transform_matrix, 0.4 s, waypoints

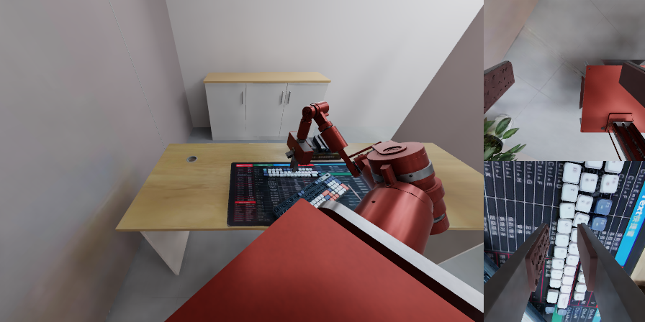R 398 -635 61, 1 -1 -100, 86 -51 2, 24. L 445 412 78, -2 0 -100, 0 -100 0, 94. Base. Head -40 40. Camera 93 -36 631, 59 -49 -64, -65 -76 0
right matrix: 0.514 0.858 0.015 0.398 0.858 -0.514 -0.012 -0.635 -0.003 0.019 -1.000 0.061; gripper: 0.024
left matrix: 1.000 -0.001 -0.017 0.445 -0.001 -1.000 -0.004 0.412 -0.017 0.004 -1.000 0.078; gripper: 0.094
base: 0.000 0.000 0.000
head: -0.697 0.697

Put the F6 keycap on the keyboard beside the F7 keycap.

right matrix: 0.642 0.767 0.002 0.437 0.767 -0.642 0.003 -0.664 0.004 0.000 -1.000 0.037; gripper: 0.022
left matrix: 1.000 -0.001 -0.015 0.445 -0.001 -1.000 -0.006 0.412 -0.015 0.006 -1.000 0.078
base: 0.000 0.000 0.003
head: -0.695 0.696
